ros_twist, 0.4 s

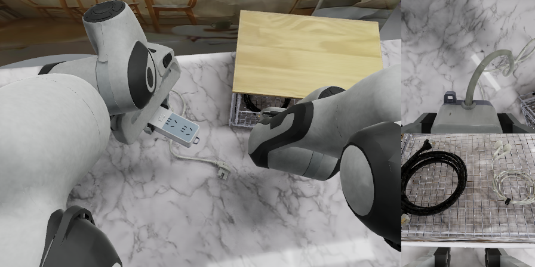R 531 -240 87, 35 -2 -94, -19 -98 -5, 32. L 505 98 225, -15 -19 -97, 83 -55 -2, 48. Camera 87 40 960, 45 -4 -89, -9 -100 0

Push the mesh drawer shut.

right_twist: {linear: {x: 0.000, y: -0.001, z: 0.000}, angular: {x: 0.00, y: 0.00, z: 0.00}}
right_gripper: {position: 0.032}
left_twist: {linear: {x: -0.004, y: -0.008, z: 0.005}, angular: {x: 0.01, y: 0.01, z: 0.07}}
left_gripper: {position: 0.006}
